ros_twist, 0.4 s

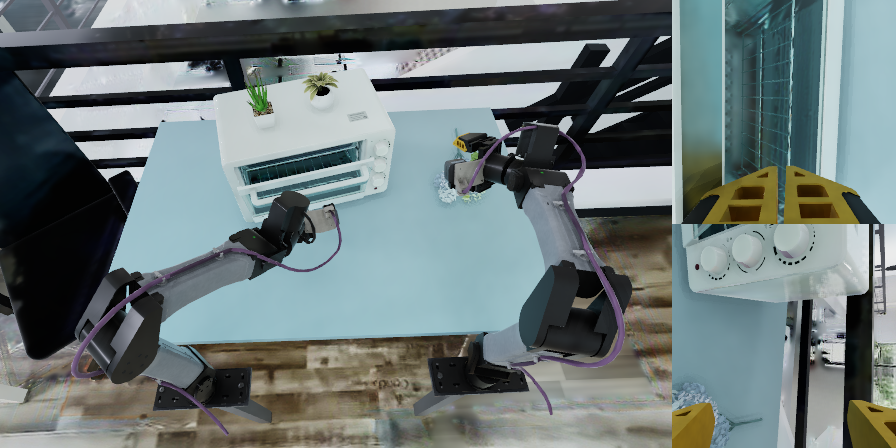R 418 -292 274, 73 52 -45, 47 9 88, 61. L 366 70 185, 83 -21 -51, -54 -15 -83, 0. Camera -140 -4 893, 54 0 -84, -4 -100 -2

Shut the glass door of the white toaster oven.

right_twist: {linear: {x: 0.000, y: 0.000, z: 0.000}, angular: {x: 0.00, y: 0.00, z: 0.00}}
right_gripper: {position: 0.060}
left_twist: {linear: {x: 0.091, y: 0.017, z: 0.042}, angular: {x: -0.04, y: 0.16, z: 0.01}}
left_gripper: {position: 0.000}
